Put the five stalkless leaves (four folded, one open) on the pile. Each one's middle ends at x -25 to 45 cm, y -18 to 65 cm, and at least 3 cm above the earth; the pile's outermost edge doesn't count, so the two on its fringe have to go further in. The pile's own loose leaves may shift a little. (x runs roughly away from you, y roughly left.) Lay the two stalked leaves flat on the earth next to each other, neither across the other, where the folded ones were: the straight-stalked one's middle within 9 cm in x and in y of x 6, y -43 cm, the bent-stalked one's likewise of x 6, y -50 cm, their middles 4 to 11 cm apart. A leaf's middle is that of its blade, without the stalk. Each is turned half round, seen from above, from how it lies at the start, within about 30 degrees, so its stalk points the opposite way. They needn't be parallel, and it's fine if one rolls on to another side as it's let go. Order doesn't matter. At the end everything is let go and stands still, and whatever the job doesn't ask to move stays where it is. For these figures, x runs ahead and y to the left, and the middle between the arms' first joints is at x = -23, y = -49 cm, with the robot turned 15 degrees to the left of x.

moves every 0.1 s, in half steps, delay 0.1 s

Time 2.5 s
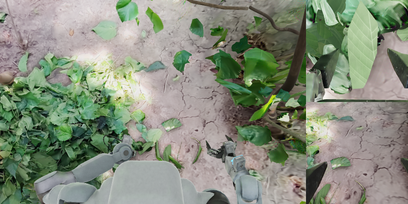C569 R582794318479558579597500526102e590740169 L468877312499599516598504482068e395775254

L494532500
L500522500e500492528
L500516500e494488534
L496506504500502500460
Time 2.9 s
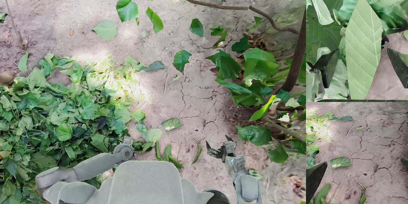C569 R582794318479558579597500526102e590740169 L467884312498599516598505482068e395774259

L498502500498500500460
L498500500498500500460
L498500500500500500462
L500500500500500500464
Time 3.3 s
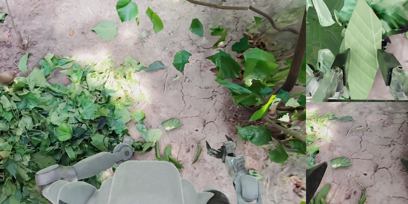C569 R582794318479558579597500526102e590740169 L467884312498599515598504482037e395773262

L500502500500500500464
L500500500500500500464
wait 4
L498478500
L496454500
L471430516
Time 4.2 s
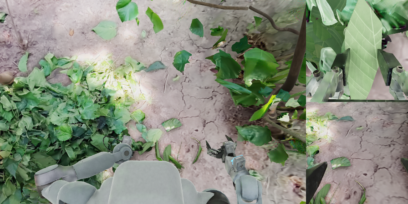C569 R582794318479558579597500526102e590740169 L466883312498599515598505482037e394773262

L446416527e437434518
L413428547506498500490e427416514
L403446552510496497490
L393466547510496495490
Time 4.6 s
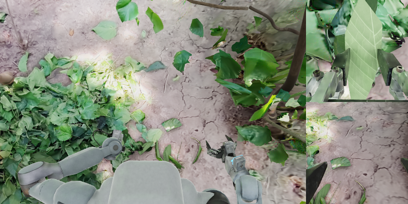C569 R582794318479558579597500526102e590740169 L452868318499599516598504483037e381759263

L391474551510496495490
L387482549508494498490
L383486553510494497490
L379490553510494497490
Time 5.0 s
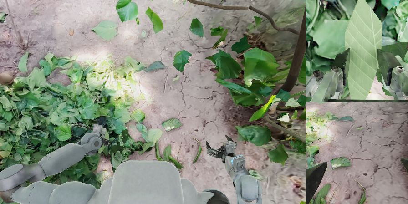C569 R582794318479558579597500526102e590740169 L431863328502597523599501485037e371744258

L379494551508494498490
L383502549508494500490
L383508549506494500490
L412522535
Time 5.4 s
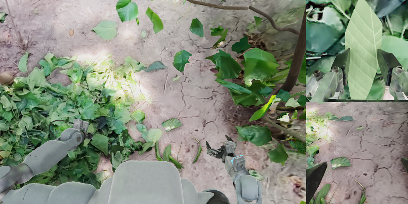C569 R582794318479558579597500526102e590740169 L408863337504596528599499488036e366735255

L429532526
L471534510
L488526503
L500514502500500500514
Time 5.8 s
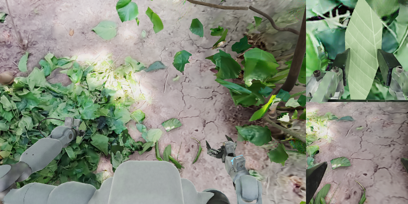C569 R582794318479558579597500526102e590740169 L397868342503596529599500490036e367736256

L500506500500500500514
L500502500500500500512e499492510
Le499490510
hold
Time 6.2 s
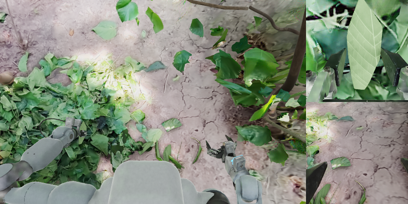C569 R582794318479558579597500526102e590740169 L397869342504596529599499490049e367737257

hold
hold
hold
L502476500
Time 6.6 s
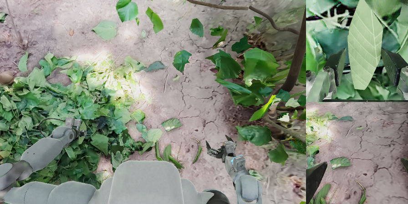C569 R582794318479558579597500526102e590740169 L397869342503596529599500490049e367736258

L506452500
L548440495500504500500
L591438487500508500500
L629460480498518500500
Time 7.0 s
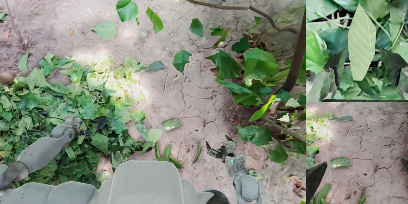C569 R582794318479558579597500526102e590740169 L401860341502596528599502489049e366733257

L635482478496526502500
L641502476496530502500
L633510474496528502500
L631514472494528502500
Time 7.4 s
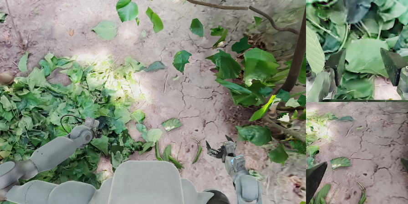C569 R582794318479558579597500526102e590740169 L426858336503597526596504472049e369739261

L629514474494528504500
L631514476496528504500e546540573
L631516474494530502500e552524591
L623516477494530502500
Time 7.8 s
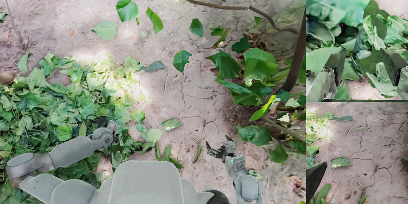C569 R582794318479558579597500526102e590740169 L449861331504598522590506456049e377749270

L619518479496528504500
L619524477496528504500
L619528475496530504500e590512595
L603538480496526504500e593516581
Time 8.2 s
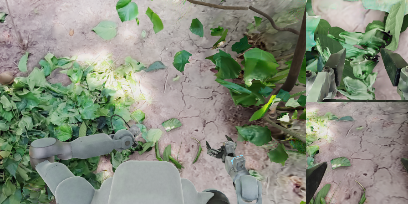C569 R582794318479558579597500526102e590740169 L479865325507598516577505436049e393755290

L593546486498522504500
L554552491498512504500
L522552493
L498534498e521494519
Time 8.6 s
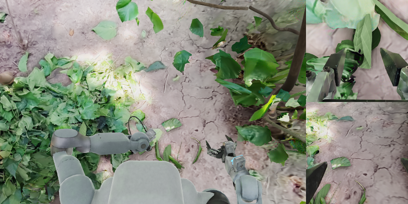C569 R582794318479558579597500526102e590740169 L495874323507599514568505427049e409760300

L500512496e511486519
L500500504
hold
hold
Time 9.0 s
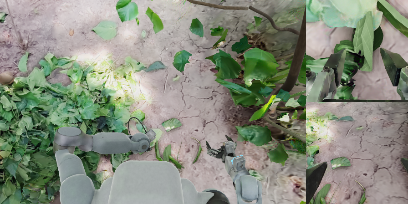C569 R582794318479558579597500526102e590740169 L495877323506599514568506427049e411759302

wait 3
L500518500
L500538500
L494548498
L494550498e529494520
L496540498e530486528
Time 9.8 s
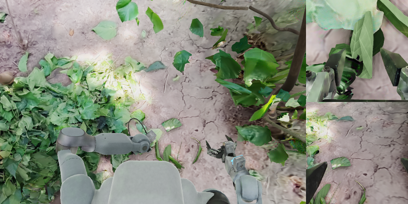C569 R582794318479558579597500526102e590740169 L496884322507599513568505427049e414761303

L492530504
L492522504
L496516500e517490517
L500508498500500500460e513488517
